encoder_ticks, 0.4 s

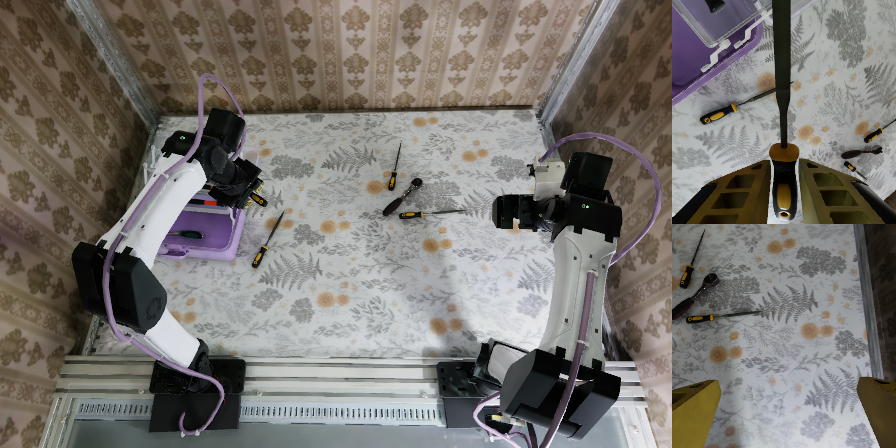R joints -22 66 66 -57 -11 -17, 281 -370 226, 57 -1 -82, 0 -100 1, 93. L joints -19 95 89 -66 5 -69, 347 190 191, 26 -17 -95, 75 -58 31, 16. Camera -150 -38 954, 48 5 -87, 2 -100 -5
1796,2798,2800,1399,1918,1852,93,1830,3127,3060,1292,2105,1263,16

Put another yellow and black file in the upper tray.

1796,2798,2800,1399,1918,1852,93,1922,3204,3156,1329,2120,1229,0
